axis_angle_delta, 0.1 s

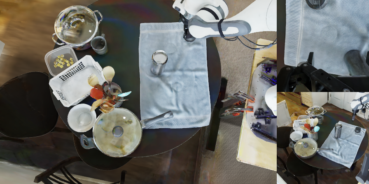R 587 -211 241, 4 2 -100, -47 88 0, 89. Camera 667 400 1383, 5 -19 -98, -97 -26 0

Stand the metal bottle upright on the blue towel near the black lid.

position: 2.1 6.6 3.4; rotation: -0.24 0.74 -0.63 3.2; gripper: 8.8
